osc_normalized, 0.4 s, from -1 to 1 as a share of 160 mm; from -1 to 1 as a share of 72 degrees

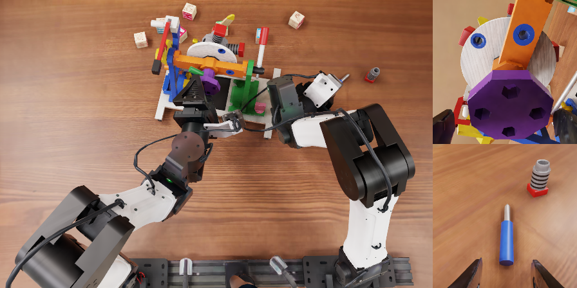R 439 -247 31, 60 -70 -39, -76 -65 0, 37. L 375 67 183, 98 -16 -9, -13 -24 -96, 77. Camera 37 35 886, 30 0 -95, -1 -100 -1

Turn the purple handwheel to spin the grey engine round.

[0.000, 0.000, 0.000, 0.000, 0.000, 0.000, 0.22, 0.036, -0.008, -0.002, -0.003, -0.001, 0.002, -0.65]
